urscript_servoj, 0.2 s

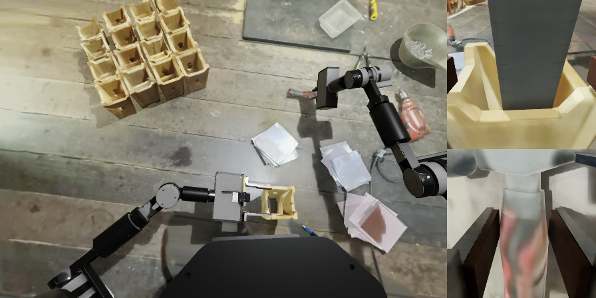R joints 150 -91 -104 -23 8 62 101, 731 -308 25, 36 -3 -93, -93 6 -36, 27. L joints -91 -84 143 -99 -80 45 76, 288 -36 173, -12 -99 -12, -99 12 0, 73. Camera 222 126 945, 29 -4 -96, -4 -100 3
servoj([2.6227, -1.5892, -1.8172, -0.3953, 0.1333, 1.0795, 1.7682]) # right
rq_move(162) # right
servoj([-1.5873, -1.4654, 2.4926, -1.7355, -1.3906, 0.7830, 1.3206]) # left
rq_move(3) # left

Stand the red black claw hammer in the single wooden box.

servoj([2.6165, -1.5968, -1.8220, -0.4118, 0.1021, 1.0964, 1.8559]) # right
rq_move(255) # right
rq_move(0) # left
